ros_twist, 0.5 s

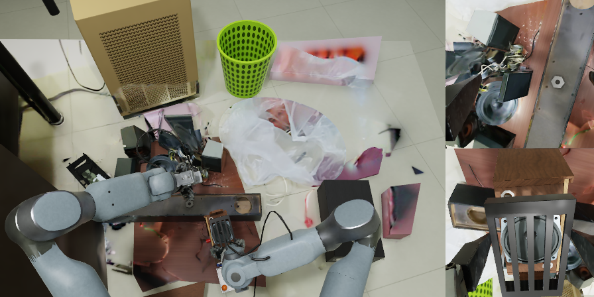R 341 -1 309, 45 14 -88, -29 96 1, 78. L 560 131 385, 43 -23 -87, -89 -28 -36, 96. Camera 74 -16 1528, 48 3 -88, 2 -100 -2

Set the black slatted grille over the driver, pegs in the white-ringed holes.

right_twist: {linear: {x: 0.010, y: 0.006, z: -0.028}, angular: {x: 0.00, y: 0.00, z: 0.00}}
right_gripper: {position: 0.062}
left_twist: {linear: {x: 0.000, y: 0.000, z: 0.000}, angular: {x: 0.00, y: 0.00, z: 0.00}}
left_gripper: {position: 0.097}
